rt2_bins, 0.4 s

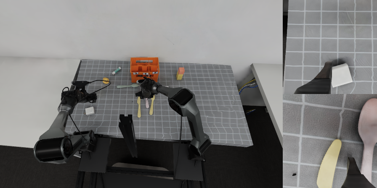R 329 -10 13, 16 3 -99, 17 -99 0, 34. L 232 333 139, 42 2 -91, 5 -100 0, 77. Camera -165 -7 941, 49 3 -87, 7 -100 1

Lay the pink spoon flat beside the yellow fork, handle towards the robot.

0 128 128 128 127 129 128 255 128 128 128 128 128 128 56
